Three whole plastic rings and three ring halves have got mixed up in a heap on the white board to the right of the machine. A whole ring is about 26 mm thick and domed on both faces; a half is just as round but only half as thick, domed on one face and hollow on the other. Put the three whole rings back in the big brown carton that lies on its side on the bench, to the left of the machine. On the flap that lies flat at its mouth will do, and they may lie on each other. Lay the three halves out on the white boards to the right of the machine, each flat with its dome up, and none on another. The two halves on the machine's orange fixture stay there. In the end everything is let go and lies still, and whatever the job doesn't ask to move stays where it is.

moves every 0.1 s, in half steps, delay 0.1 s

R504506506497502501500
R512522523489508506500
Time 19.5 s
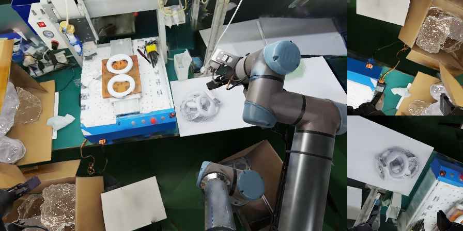C565 R543651360476587542413500451088 L385656265475589539415499448088

R525548548476518511500
R543580577459530520500
R561614602443542526500
R578652620430554531500
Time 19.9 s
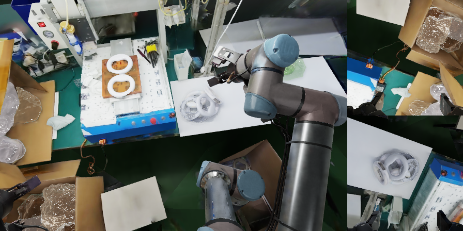C565 R546657365475590536410492457088 L385656265475589539415499448088

R591686630418562535500
R602718628408570537500
R581674595427556530500
R583692585423558528500
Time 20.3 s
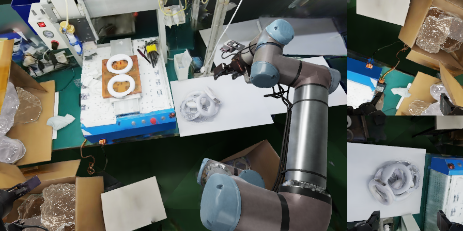C565 R556677380468594513406470485088 L385656265475589539415499448088

R583706572419560527500
R586728563410564527500
R568684544428550522500
R565688532427550519500
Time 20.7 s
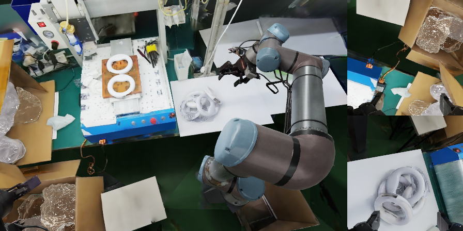C565 R566701389458590491411460521088 L385656265475589539415499448088

R557682520429546518500
R552680511432546517500
R544662503437540515500
R533626499451530512500
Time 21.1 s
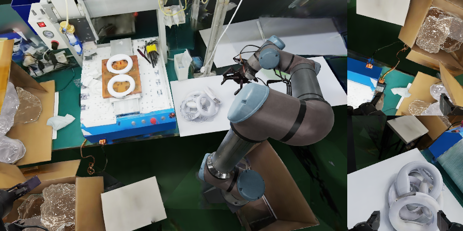C565 R573723392448581475421464549088 L385656265475589539415499448088

R520584498466520508500
R512548498481512505500
R507526499490506502500
R504512500
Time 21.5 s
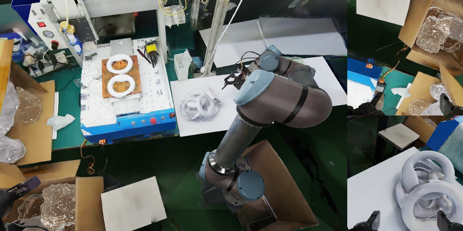C565 R576735392442575468427470562088 L385656265475589539415499448088

R502506501
hold
hold
hold
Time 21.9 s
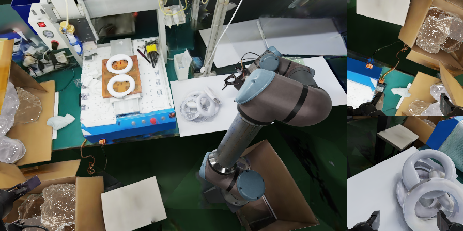C565 R576736392441574467428471563088 L385656265475589539415499448088

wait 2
R496508500500500500464
R490516498500498500464
R484526497502498501464
R478532495
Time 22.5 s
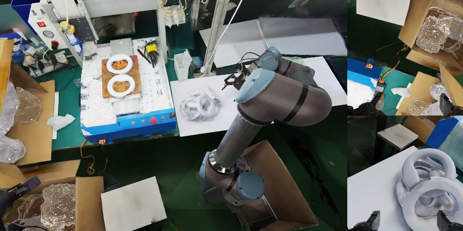C565 R576737392441574467428471563081 L385656265475589539415499448088

R475536492501496503478
R473536491501496503492
R474536489
R472536488
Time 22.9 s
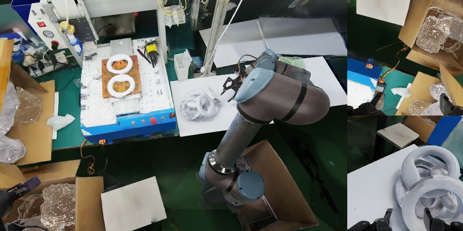C565 R574741392441574467428470562052 L385656265475589539415499448088

R472536488
R473534486
R477530488
R479524489
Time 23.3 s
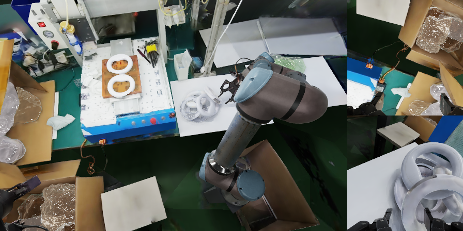C565 R571745391441574467427469561052 L385656265475589539415499448088

R484518491498500499460
R490512493498500499460
R493508495498500499460
R495504496
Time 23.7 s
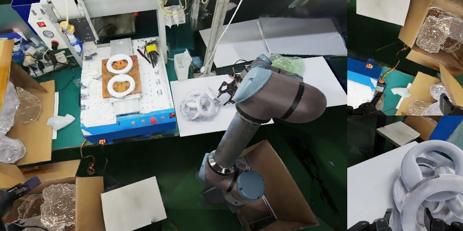C565 R569747390441574467427470562045 L385656265475589539415499448088

R497502497500500500461
R497502497500500500472
R497490497500500500472
R497478497500500500472
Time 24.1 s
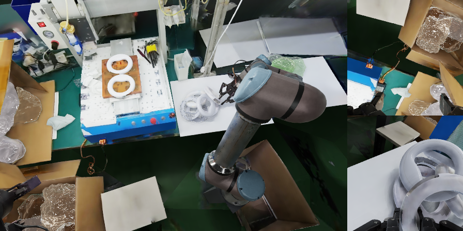C565 R569747390441574467427470562028 L385656265475589539415499448088

R499466497
R500456500
R502452501
R501450503
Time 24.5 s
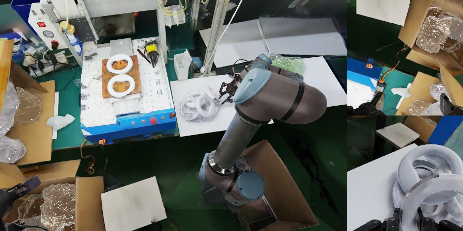C565 R568745389441573466427470562028 L385656265475589539415499448088

R502448501
R501448503
R501458503
R501470503
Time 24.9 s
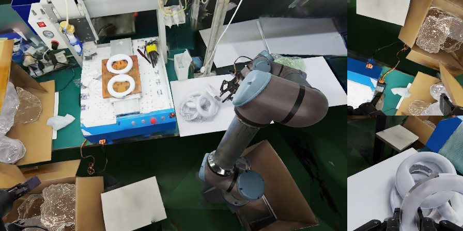C565 R568739389441573466427470562028 L385656265475589539415499448088

R502482501
R502488501
R502492501
R502494501
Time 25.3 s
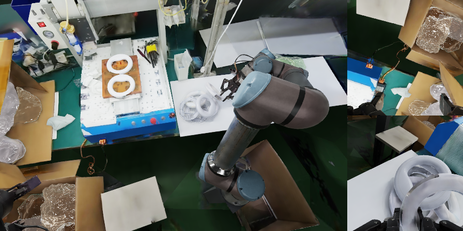C565 R568737389441573466427470562028 L385656265475589539415499448088

hold
hold
hold
hold
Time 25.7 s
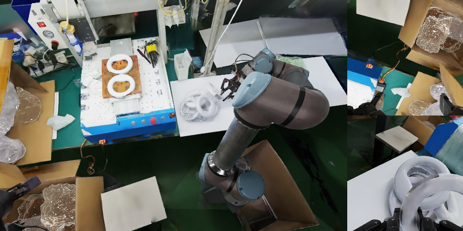C565 R569736389441574467427470562028 L385656265475589539415499448088

hold
R496498500504494500490
R484482502517482496490
R466456503534464492490
R443424502553442488490
R420392499572418483490
R398360494588396476490
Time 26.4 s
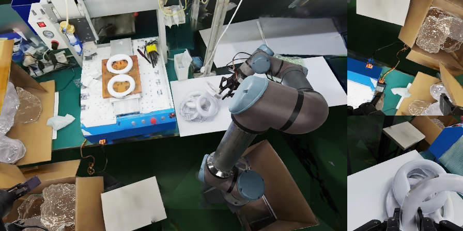C565 R565731390447579469419465548028 L385656265475589539415499448088

R383330485600380473490
R370306473609366468490
R364288458612360465490
R393334461585392473490
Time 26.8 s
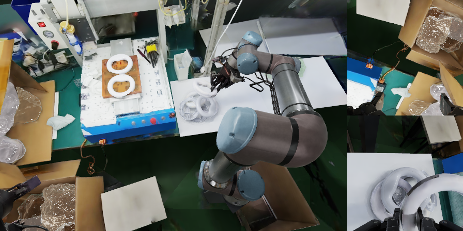C565 R552712389468594484406467491028 L385656265475589539415499448088

R395330449584394470490
R400330438580398469490
R400322428581396467490
R407326422579402466490
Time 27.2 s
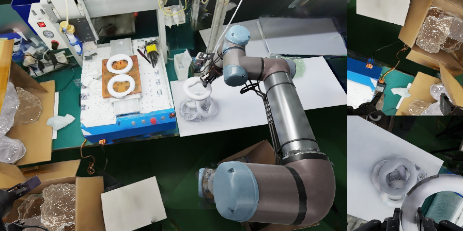C565 R539691383482598509420491440028 L385656265475589539415499448088

R422348423569416470490
R442384436551438476490
R462426456535460484490
R479458474519476491490
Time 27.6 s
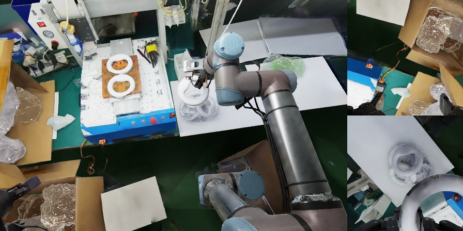C565 R530672375487594533447521418028 L385656265475589539415499448088

R488480486510488496490
R494492493503494497490
R497498497
hold
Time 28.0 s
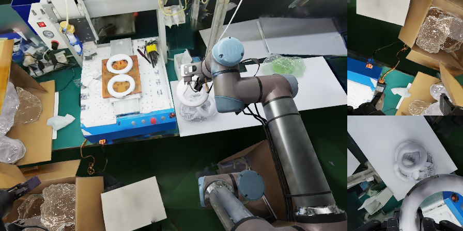C565 R528668373487592537454528416028 L385656265475589539415499448088

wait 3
L502500510
L515498537505500498500
L532498579509498493500
L558496629516496487500
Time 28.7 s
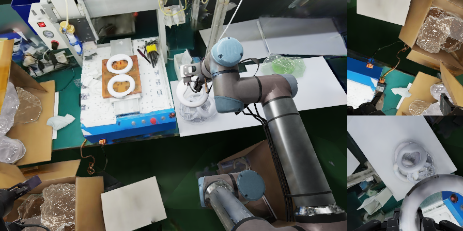C565 R528668372487592537455528415028 L385656267475589539415499448088

L591496680524496480500
L632498721529496473500
L614498683523496477500
L650502700525496472500
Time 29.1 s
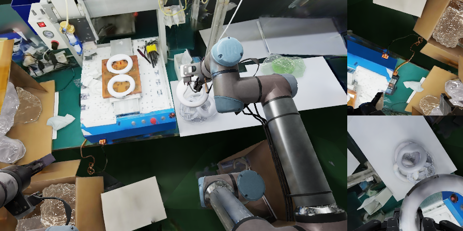C565 R528668372487592537455528415028 L394656285481587546416509447088

L693506712526496465500
L662506671521498470500
L711512685523498462500
L662508631516498472500
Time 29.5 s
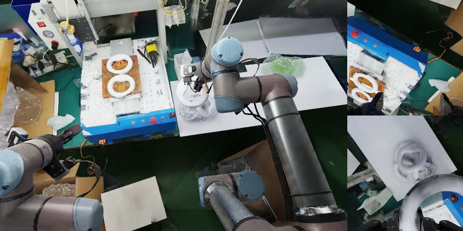C565 R528668372487592537454528415028 L413657309490583554419525447088

L712514646517500464500
L760520649516500457500
L721518619511500463500
L764524616512500457500
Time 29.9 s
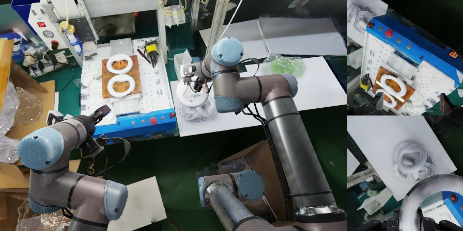C565 R528668372487592537454528415028 L438659327502580560424540449087

L698520577508500466500
L734524573506502461500
L761530560505502458500
L713524545501502466500
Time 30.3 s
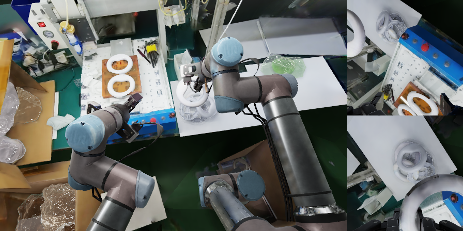C565 R528668372487592537454528415028 L465661338514576563431554451087

L729528534500502463500
L717528520500504465500
L703526512499504467500
L665522505498504473500
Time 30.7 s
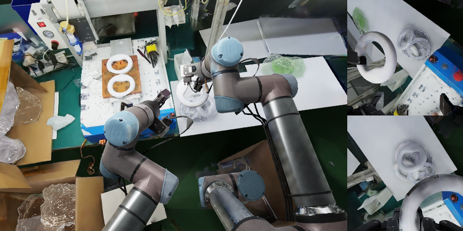C565 R528668372487592537454528415028 L492665343526573564440564452087

L613514500499502482500
L568508498498502488500
L537504500
L519502501
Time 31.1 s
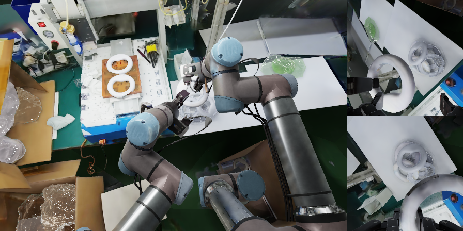C565 R528668372487592537454528415028 L508667344533570563445568452087

L510500502
L506500500
hold
hold
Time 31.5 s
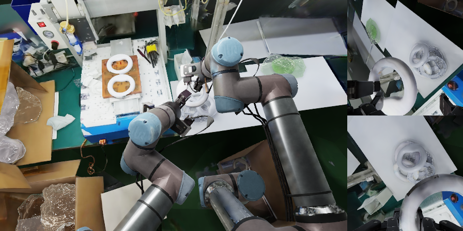C565 R528668372487592537454528415028 L510667344534570562446569452087

hold
hold
hold
R499492493 L498500499500498500464
R497484488501500503490 L498498499500498500464
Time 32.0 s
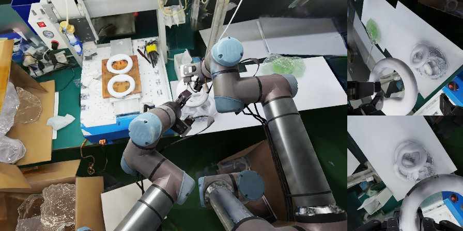C565 R528668372487592537454528415028 L510667344534570562446569452087

R494476482 L498498499500498500464
R491470479
R490466476 L498498499500500500473
R489466476 L498498499500500500489
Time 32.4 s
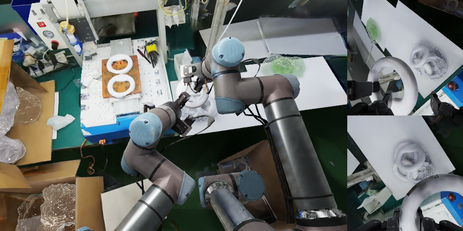C565 R527666371487592537454528415028 L510667344534570563446569452057

R487466475
R487468475
R491474481
R492478483
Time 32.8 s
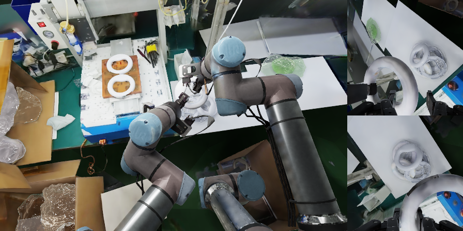C565 R526662368486592537454528415028 L510667343534570563446569452051

R493482486
R495486491 L500500500500500500460
R496490494 L500500500500500500460
R499494497 L500500500500500500460
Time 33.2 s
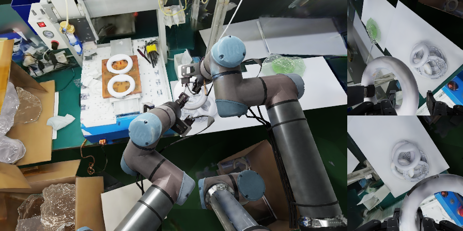C565 R525660366486592537454528415028 L510667343534570563446569452051

R498496499
L500500500500500500460
R500496500 L500500500499500502471
R500496500502500501524 L500500500499500502471
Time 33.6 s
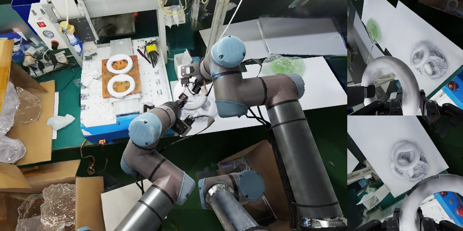C565 R525660365486592537454527415028 L510667343534570563446569452029

R500496500502500501524 L500502500499500502471
R500496500502498501524
R500498500500498500524
R500494500500500500518
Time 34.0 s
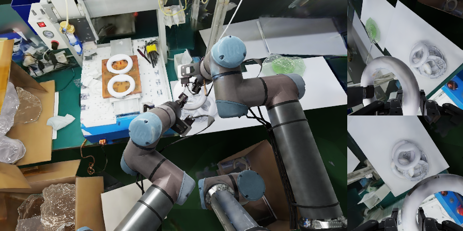C565 R525659365486591538454528416041 L510667344534571562446569452029

R499490497
R498486495
R498484495
R496484494
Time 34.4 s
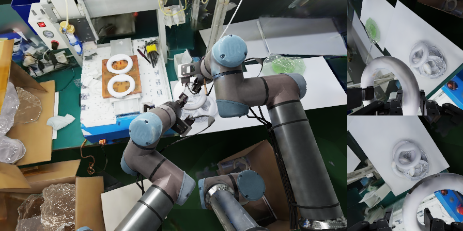C565 R525658365486591538454528416052 L510667343534571562445569452029

R496484494
R498486495
R498488495
R498490495
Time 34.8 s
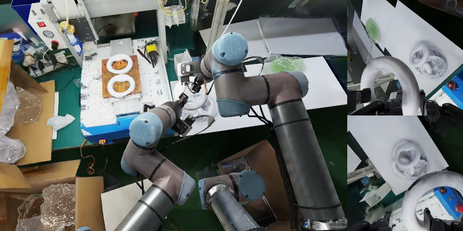C565 R524656365486591538454528416052 L510667344534570563446569452029

R498490495
R498492495
R497492497
R499494497
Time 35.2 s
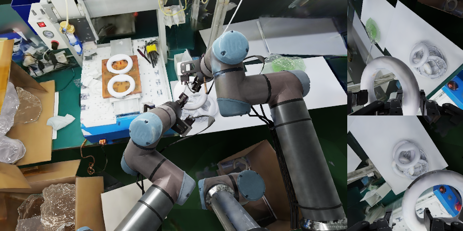C565 R524654364486591538454528416052 L510667344534570562446569452029

R499494497
R499494497
R499494497
R499494497
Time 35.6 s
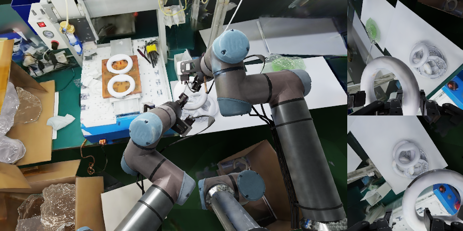C565 R524653364486591538454528416052 L510667344534570562446569452029

R499496497
R499496497
R497496497
R497496497
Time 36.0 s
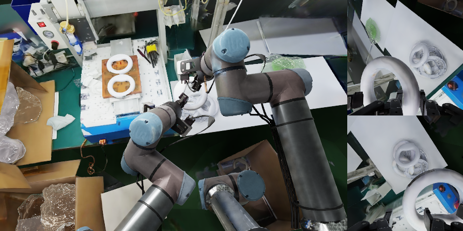C565 R524652364486591538454528416052 L510667343534570562445569452029

R497496497
R499498497
hold
hold
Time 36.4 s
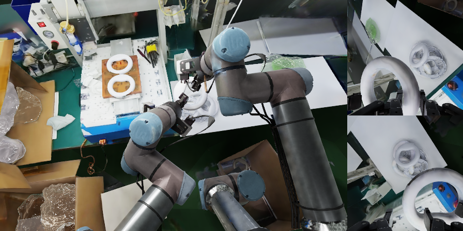C565 R524651364486591538454528416052 L510667343534571562445569452029

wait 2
L482502506499494497490
L435514520494480493490
L364530538488458486490
L281548551483432480490
L306542544484440482490
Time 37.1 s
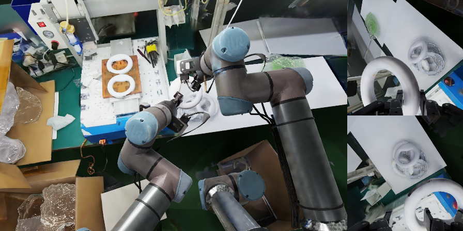C565 R524652363486591538454528416052 L503668346530571563451569446029

L246556540480420476490
L195566528478404469490
L245558518482418475490
L201566499483404469490
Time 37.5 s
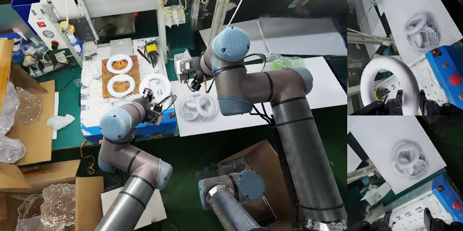C565 R524652363486592538454528416052 L473675351517574565478567429029

L277550493488428477490
L238558472488414473490
L305544474491436479490
L269552455490424476490
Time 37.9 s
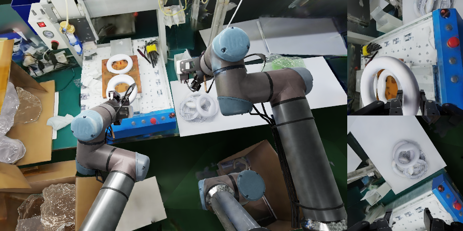C565 R524652363486592538454528416052 L442681351503577564511563423029

L259556439491418475490
L306546446491434479490
L316544442493436480490
L361534450496450483490
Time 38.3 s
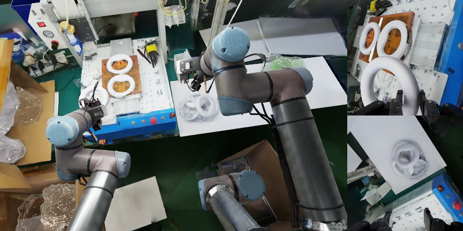C565 R524652364486591538454528416052 L416687345491579560540558429029

L403524463498466488490
L440516477499478493490
L469510487499488497490
L485504494499494497490
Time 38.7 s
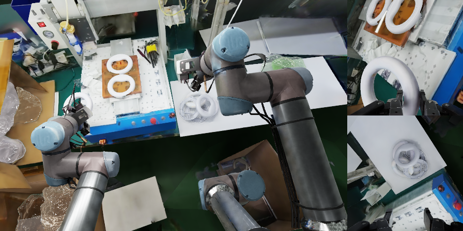C565 R524652364486591538454528416052 L402690340486581557554555436029

L493504497
L496502498
hold
hold
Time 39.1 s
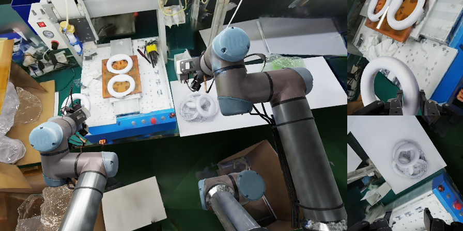C565 R524652363486591538454528416052 L401690340485581557556554437029

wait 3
L482510506499496502490
L430542516495486507490
L355590525489472511490
L271646527483456515490
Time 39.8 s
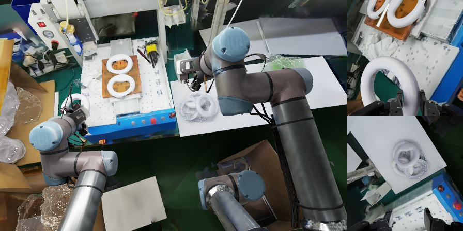C565 R524652363486591538454528416052 L398692341483582555557554438029

L298630521486460513490
L247668502480452516490
L309630495486464512490
L269664472481456514490
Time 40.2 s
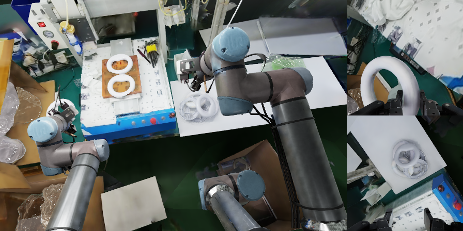C565 R524652363486591538454528416052 L373709343470584546564553445029

L324626474485468509490
L294656452483462510490
L294662437483462510490
L337630444485470509490
